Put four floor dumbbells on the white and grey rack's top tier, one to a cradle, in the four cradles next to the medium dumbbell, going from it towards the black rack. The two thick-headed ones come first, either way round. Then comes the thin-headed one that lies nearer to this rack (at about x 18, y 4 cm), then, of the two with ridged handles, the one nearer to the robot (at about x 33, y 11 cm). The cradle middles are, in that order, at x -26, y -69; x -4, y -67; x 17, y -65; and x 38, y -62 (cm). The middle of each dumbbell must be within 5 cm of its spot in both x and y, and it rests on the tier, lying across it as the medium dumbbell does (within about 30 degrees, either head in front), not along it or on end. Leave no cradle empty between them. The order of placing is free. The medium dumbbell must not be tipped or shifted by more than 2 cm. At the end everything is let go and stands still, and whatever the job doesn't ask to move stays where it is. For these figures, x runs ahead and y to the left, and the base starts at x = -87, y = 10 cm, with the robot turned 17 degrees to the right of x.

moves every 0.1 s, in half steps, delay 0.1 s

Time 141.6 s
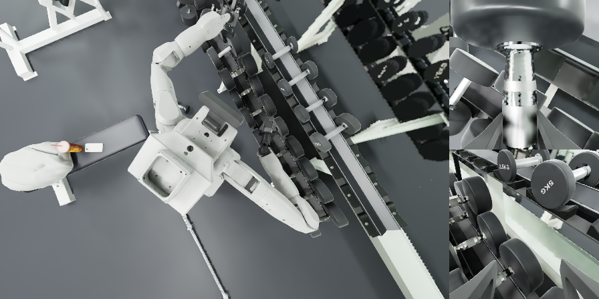C584 R584742322522509597595476480057e607697174 L532724496537569562583506445029e423708403 E500544

L657384461510538490490e580436524
L649390460511538491490e573428522
L642392460511538491490
L639388460512534493490
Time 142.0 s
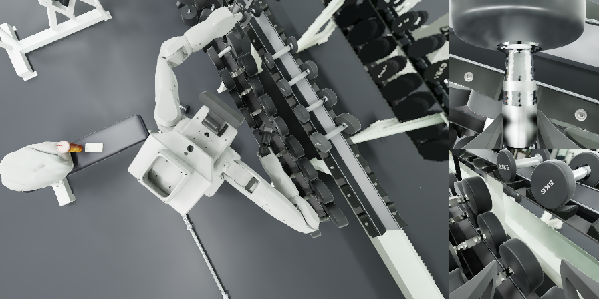C584 R584742322522509597595476480057e607697174 L549723491544571555570511430029e434702406 E500544

L633388459510532490490
L630394452510532490490e565426508
L617402452509530488490e553426507
L607404455507528489490
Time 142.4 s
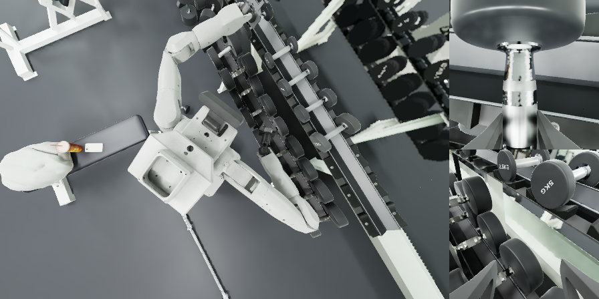C584 R584742322522509597595476480057e607697174 L565722486549573547556516419029e444694407 E500544

L590400465507520487490
L577398475509514485490
L562402479506512482490e521452501
L552410482505510484490e514458502
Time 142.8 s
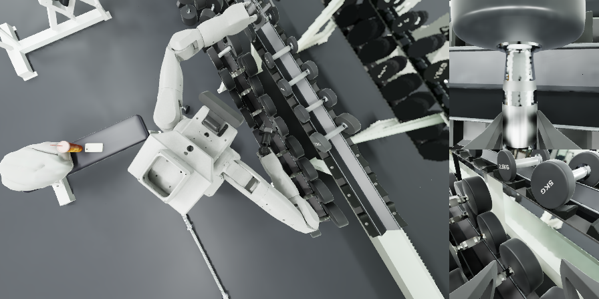C584 R584742322522509597595476480057e607697174 L570720484550573546552518416029e448690407 E500544

L546410481504508482490
L546410481504508482490
L546410481504508482490
L548412480504508482490
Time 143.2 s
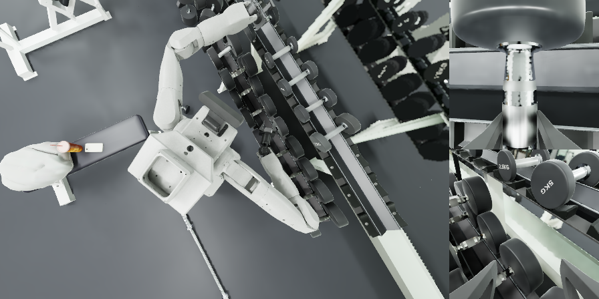C584 R584742322522509597595476480057e607697174 L570720485550573546552517416029e448689407 E500544

L544424481503508485490
L541436481502508486490
L536446482501506489490
L529456485503506490490
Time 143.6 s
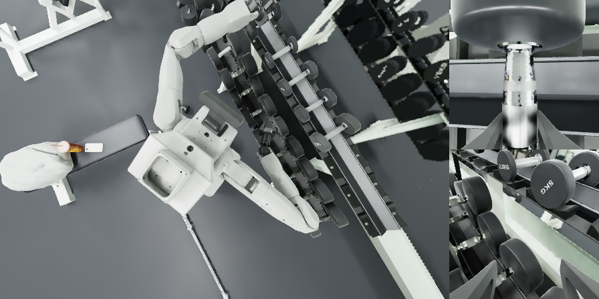C584 R584742322522509597595476480057e607697174 L574713483554570546551516415029e449687407 E500544

L518470491502504493490
L511480494
L504488502
L501492502
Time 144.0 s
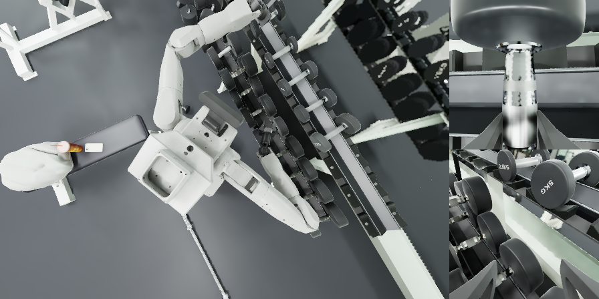C584 R584742322522509597595476480057e607697174 L576710482556569545550516415029e450686407 E500544

L501494502
L502494499
L503494498
L503496498
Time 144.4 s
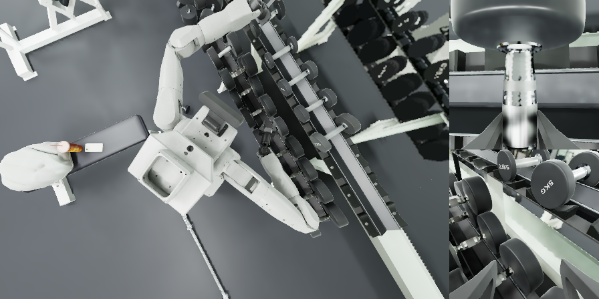C584 R584742322522509597595476480057e607697174 L576710482556569546550516415029e450686407 E500544

L503496498
hold
hold
hold
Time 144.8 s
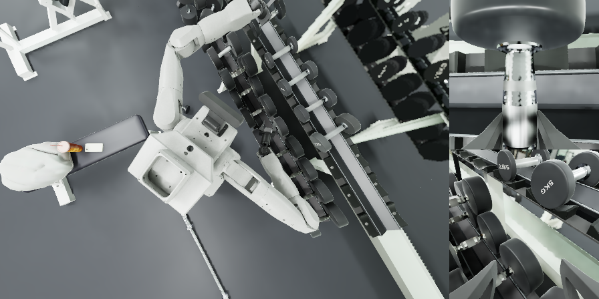C584 R584742322522509597595476480057e607697174 L576710482557569545550515415029e450686407 E500544

hold
L500508503
L499514506497498502490
L496524511497498505490
L493536513496496508490e507482499
L491550515497496510490e508482501
L492548516497498510490
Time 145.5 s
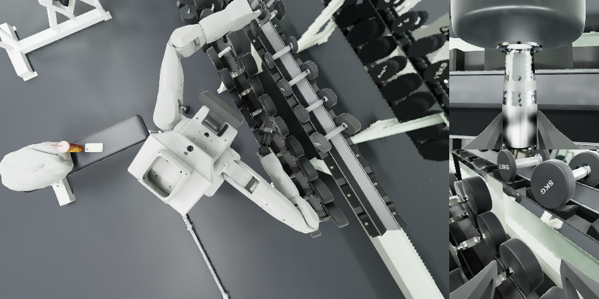C584 R584742322522509597595476480057e607697174 L575717484553572544550515415029e452685407 E500544

L500544516498498507490
L504542515498496507490
L507546512499496506490
L506558508499498506490e522506496
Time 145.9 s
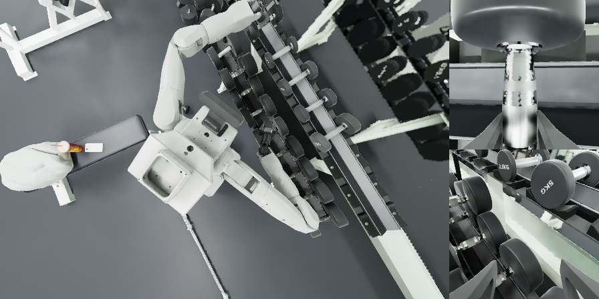C584 R584742322522509597595476480057e607697174 L577720487552573545552515416029e455685407 E500544

L504564505498500507490e518508496
L500560503496500508490
L492560499493498508490
L484566500495498509490
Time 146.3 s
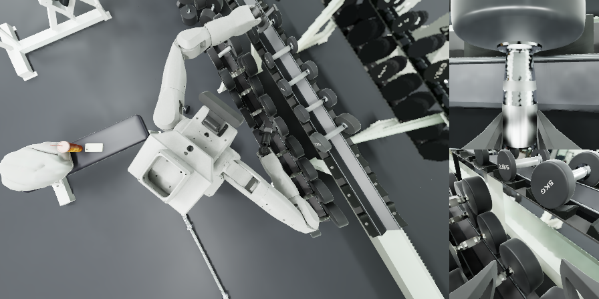C584 R584742322522509597595476480057e607697174 L578729486551575543550515415029e457686406 E500544

L475580494493498513490
L467594490488496517490
L468590492490496516490
L468586495490496516490
L469584493491496515490
L469584493492496516490
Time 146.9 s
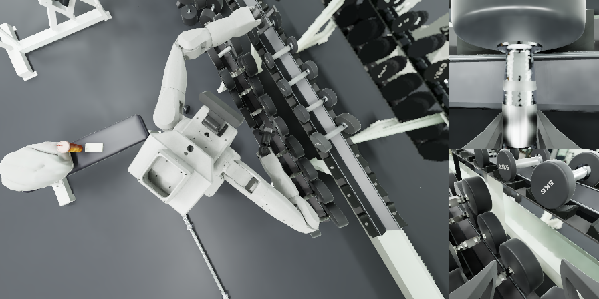C584 R584742322522509597595476480057e607697174 L579730486551575542550514415029e458687406 E500544

L468584492492498516490
L468584492492498516490
L469584493492496516490
L469578493491498515490
L472572494493498513490
L472572494493498513490
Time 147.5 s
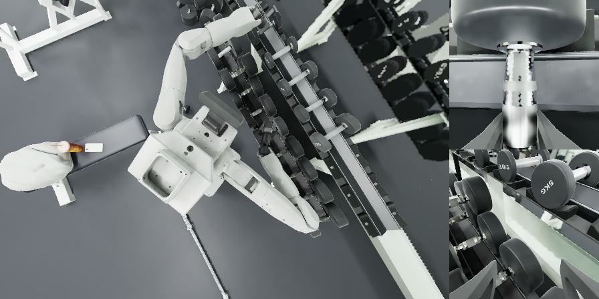C584 R584742322522509597595476480057e607697174 L579730486551575542550514415029e458687406 E500544

L472572494493498513490
L472572494493498513490
L473578485490498516531
L473582475485500517531
L473566475487500515527
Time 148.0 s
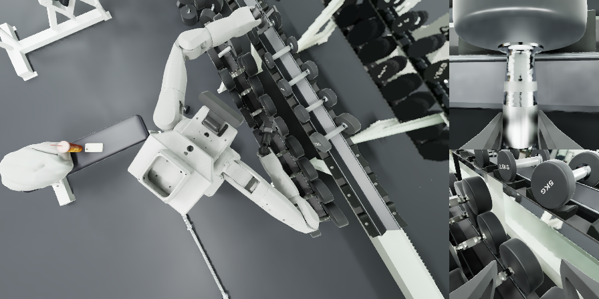C584 R584742322522509597595476480057e607697174 L578730487550574544551515415051e458687406 E500544

L472552471485502514508
L471518472489502511500
L466490476493500511500
L462458474493500511500
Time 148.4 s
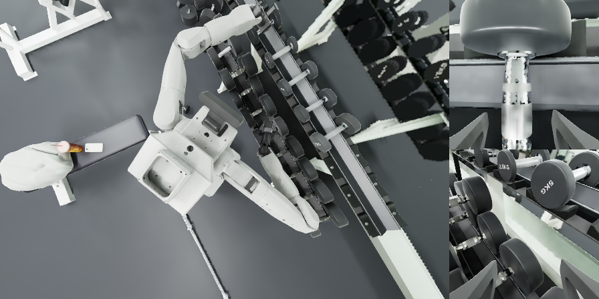C584 R584742322522509597595476480057e607697174 L578721485552573544551515415058e455683407 E500544

L459438471492500509500
L461444472493500508500
L466460476495500509500
L468502479490502513500e480464500
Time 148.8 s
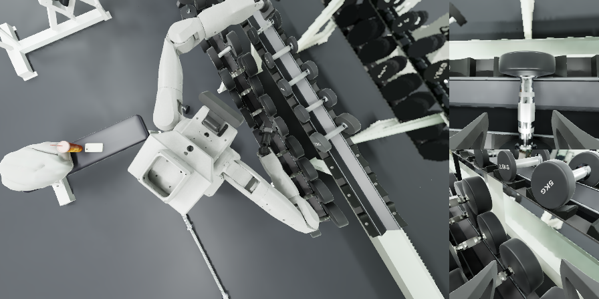C584 R584742322522509597595476480057e607697174 L575693483555569548552516416058e450674408 E500544

L472528481490502516500
L478548484488502514500
L482568484487502515500
L480586488485500517500
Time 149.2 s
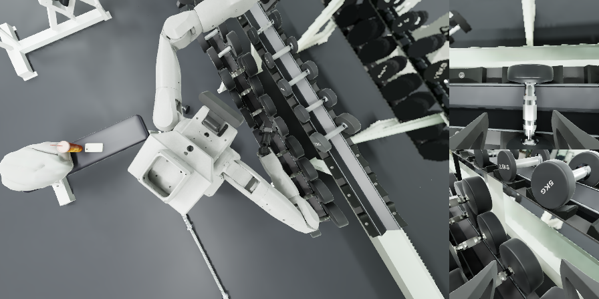C584 R584742322522509597595476480057e607697174 L574686482556567548552517416058e448669408 E500544

L480590488485500517500
L482588486487500515500
L480586488488502517500
L485568491490502513500
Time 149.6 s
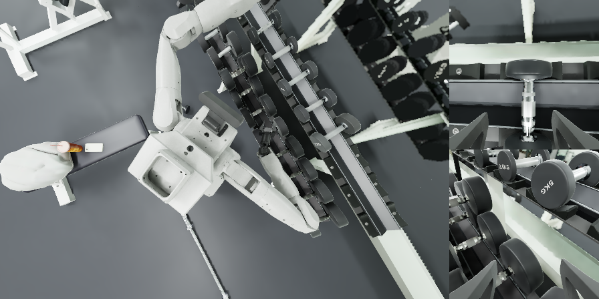C584 R584742322522509597595476480057e607697174 L573693481553571546551516416058e448670408 E500544

L491538495493500508500
L498510497
hold
hold
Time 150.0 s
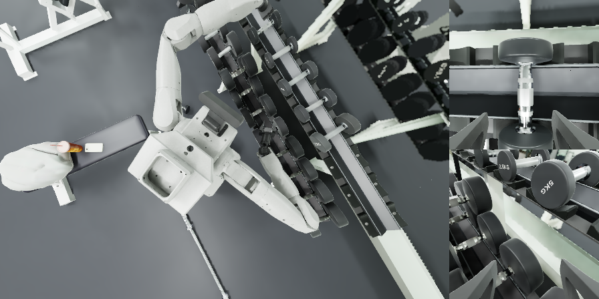C584 R584742322522509597595476480057e607697174 L572699480551575543550515415058e448671408 E500544

hold
hold
hold
hold
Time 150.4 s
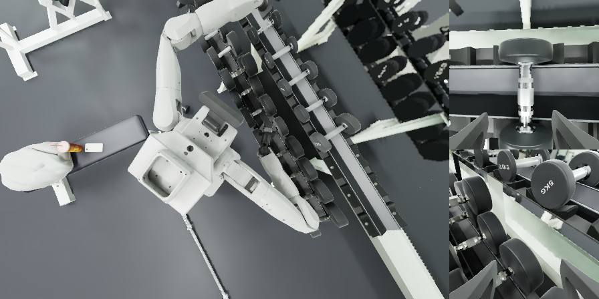C584 R584742322522509597595476480057e607697174 L572698480551575543550515415058e448671408 E500544

hold
hold
hold
hold
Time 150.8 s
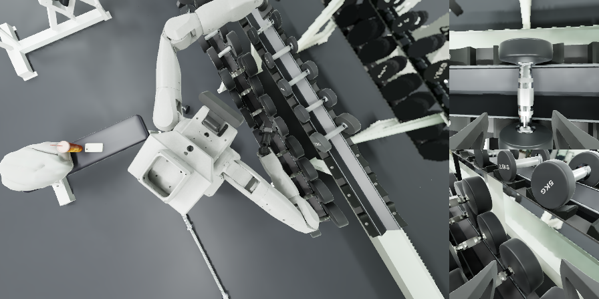C584 R584742322522509597595476480057e607697174 L572698480551575543550515415058e448671408 E500544

hold
hold
hold
hold
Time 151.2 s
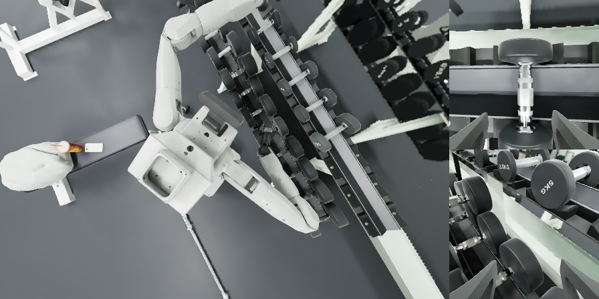C584 R584742322522509597595476480057e607697174 L572698480551575543550515415058e448671408 E500544

hold
hold
hold
hold
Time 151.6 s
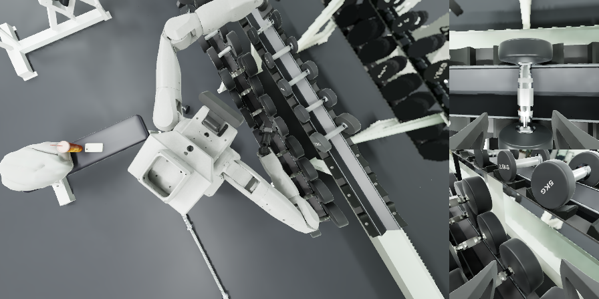C584 R584742322522509597595476480057e607697174 L572698480551575543550515415058e448671408 E500544

done
